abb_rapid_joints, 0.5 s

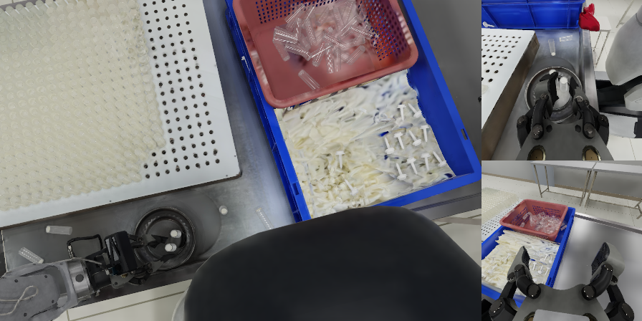R joints -95 -70 150 -119 -13 -47 73, 354 -446 251, 90 36 -25, 37 -93 1, 121. L joints -15 -31 81 -109 49 1 51, 207 173 47, 14 -93 -34, -99 -14 0, 20. Camera 189 28 936, 17 -4 -98, -21 -98 0
T_ROB_R: MoveAbsJ [-94.6,-70.4,149.5,-119.5,-13.4,-47.4,73.1], vmax, fine, tool0;
T_ROB_R: g_MoveTo 120.6;
T_ROB_L: MoveAbsJ [-14.8,-31.3,81.2,-108.8,48.8,0.8,51.1], vmax, fine, tool0;
T_ROB_L: g_MoveTo 19.8;

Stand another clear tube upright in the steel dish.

T_ROB_L: MoveAbsJ [-35.8,-29.6,94.1,-116.7,49.2,-5.9,43.3], vmax, fine, tool0;
T_ROB_L: g_MoveTo 26.7;
